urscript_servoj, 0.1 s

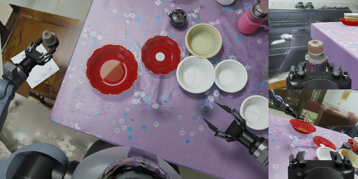R joints -101 37 47 112 22 23 -50, 318 -193 130, 40 85 -34, 89 -27 37, 68. L joints 92 -41 -39 -79 -47 -16 27, 429 486 -16, 91 -24 -34, -26 -97 0, 57. Camera 119 24 1186, 18 6 -98, 31 -95 0
servoj([-1.7624, 0.6421, 0.8235, 1.9608, 0.3869, 0.4007, -0.8716]) # right
rq_move(88) # right
servoj([1.6131, -0.7231, -0.6844, -1.3782, -0.8191, -0.2772, 0.4789]) # left
rq_move(114) # left

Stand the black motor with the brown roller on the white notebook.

rq_move(89) # right
servoj([1.6185, -0.8204, -0.6682, -1.2825, -0.7918, -0.3608, 0.4163]) # left
rq_move(215) # left
